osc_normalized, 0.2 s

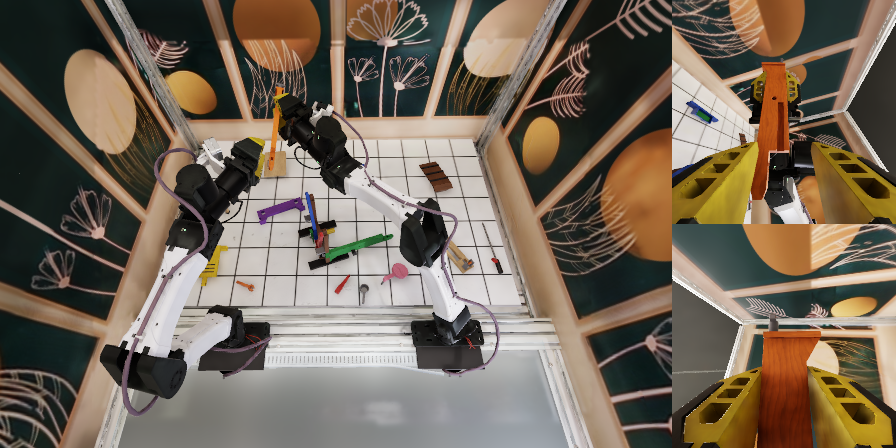R 476 152 424, 69 67 27, 13 25 -96, 38. L 324 178 423, 87 -50 2, -15 -22 96, 49. Camera -182 3 951, 51 1 -86, -1 -100 -1

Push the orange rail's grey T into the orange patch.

[0.000, 0.000, 0.000, 0.000, 0.000, 0.000, 1.00, 0.006, -0.006, 0.003, -0.004, -0.001, -0.006, -0.05]
